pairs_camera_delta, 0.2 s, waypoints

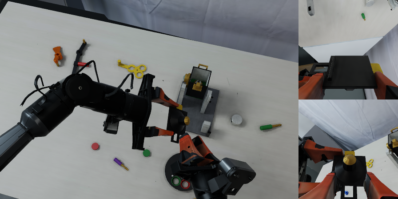R 92 91 618, -22 -78 58, 72 27 64, 35. L 46 43 647, 83 25 50, 14 -96 25, 58. Camera 895, 0 -42 -91

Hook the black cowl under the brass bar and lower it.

R: position x=-4 y=-18 z=+9 rotation rx=-0.6 ry=+0.4 rz=+0.3 grip=-1 | L: position x=+0 y=+0 z=+0 grip=-41
